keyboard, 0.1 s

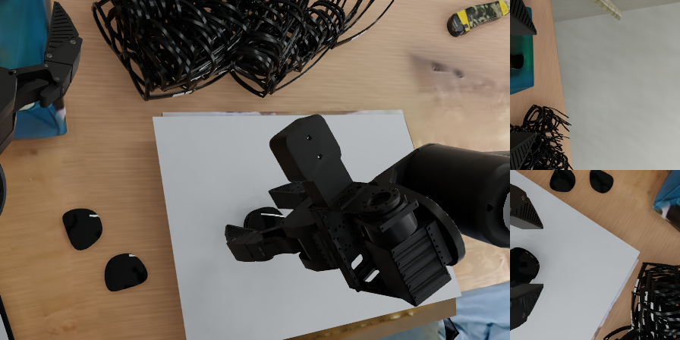R 231 659 159, -22 94 25, 75 0 66, 70. L -77 518 324, 3 30 95, 100 0 -4, 108. Camera 759, 31 90 30, 94 -33 0

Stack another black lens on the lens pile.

R> a12 e1
